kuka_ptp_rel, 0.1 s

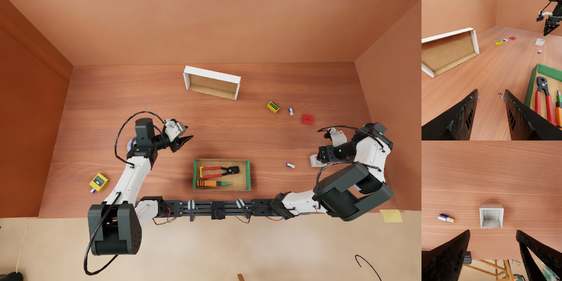R joints -48 97 70 -62 0 -50, 202 -477 90, 1 -2 -100, 2 -100 2, 77. L joints 0 74 34 -4 52 38, 303 119 146, 45 -78 -43, -87 -50 0, 44. Camera 39 25 878, 30 0 -95, -1 -100 0

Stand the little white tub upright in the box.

R: PTP_REL {A1 -0.02, A2 0.67, A3 -1.14, A4 1.71, A5 -0.12, A6 -0.03}
R: GRIP(77.5)
